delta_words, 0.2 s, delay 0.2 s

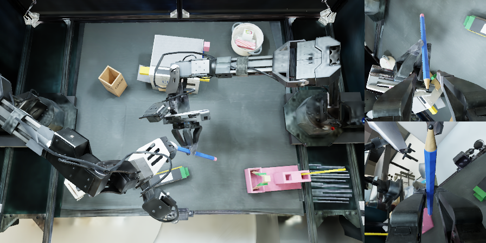R 23 694 97, 13 30 -95, -66 74 14, 10. L -29 632 88, 54 79 29, -65 61 -45, 29. Camera 906, 0 97 25, 100 0 0

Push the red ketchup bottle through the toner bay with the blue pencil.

R right 0 close 10 L right 9 down 18 away 7 ccw 1 tipleft 1 close 1
